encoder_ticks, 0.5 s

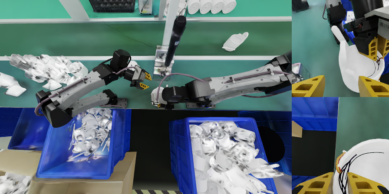R joints 96 69 46 -35 3 2, -27 -7 132, -1 55 -84, 100 6 2, 14. L joints -42 48 31 -23 57 42, 72 59 200, -24 -90 -35, -94 30 -13, 38. Camera -154 53 692, 28 3 -96, 2 -100 -3
3144,2831,2576,1653,2082,2065,14,1565,2589,2397,1790,2693,2528,38

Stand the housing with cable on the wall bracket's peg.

3148,2829,2589,1655,2085,2069,0,1557,2578,2396,1791,2693,2517,38
